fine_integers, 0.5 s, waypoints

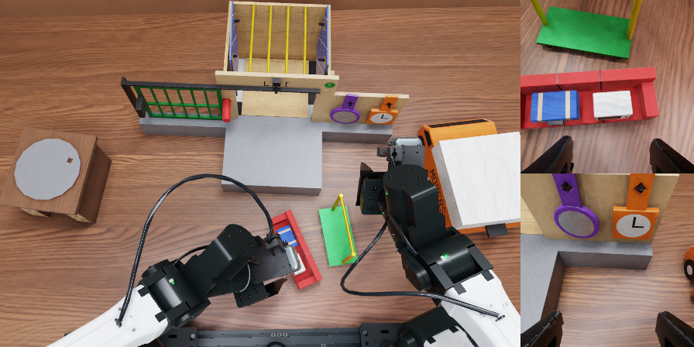R 290 -184 167, 79 1 -61, 0 -100 -1, 60. L 134 4 92, 19 -66 -73, -96 -29 2, 46. Camera 32 31 893, 33 0 -94, -2 -100 0
28956,-18390,16690,-28132,50,-13773,6032,13422,381,9237,20631,-15145,8068,4581

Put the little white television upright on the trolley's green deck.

25597,-23550,17787,-28711,-986,-12437,5994,13504,-344,7410,21086,-15208,8068,4456
